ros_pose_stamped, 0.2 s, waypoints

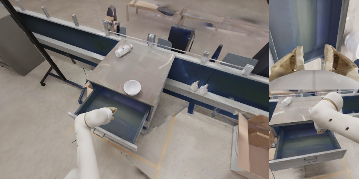R 579 -33 48, 55 7 -83, 82 13 56, 46. Camera 391 -336 814, 46 32 -83, 57 -82 0
pose: {position: {x: 0.5790, y: -0.0334, z: 0.0484}, orientation: {x: 0.624, y: 0.725, z: 0.216, w: 0.197}}
gripper: {position: 0.0459}

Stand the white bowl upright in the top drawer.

pose: {position: {x: 0.6117, y: -0.0345, z: 0.0618}, orientation: {x: 0.626, y: 0.732, z: 0.204, w: 0.176}}
gripper: {position: 0.0482}
